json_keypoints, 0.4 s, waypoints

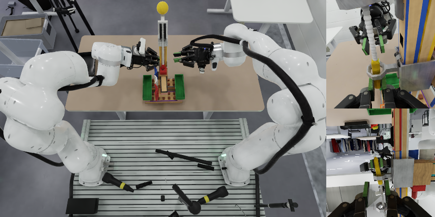R 450 -63 254, -1 98 -17, -100 -1 1, 26. L 449 10 224, 5 -94 -33, -99 -2 -11, 12. Camera -192 -1 1043, 41 1 -91, 0 -100 -1
{"right": {"points": [451.6, -181.4, 274.8, 473.6, -63.0, 253.8, 427.2, -63.4, 254.4]}, "left": {"points": [442.3, 122.7, 263.8, 432.7, 9.4, 222.1, 464.8, 9.9, 225.7]}}

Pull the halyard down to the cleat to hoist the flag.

{"right": {"points": [452.9, -183.9, 274.3, 474.2, -65.4, 253.3, 428.2, -66.0, 253.7]}, "left": {"points": [448.9, 123.0, 235.0, 455.9, 10.1, 193.8, 475.0, 10.6, 200.9]}}
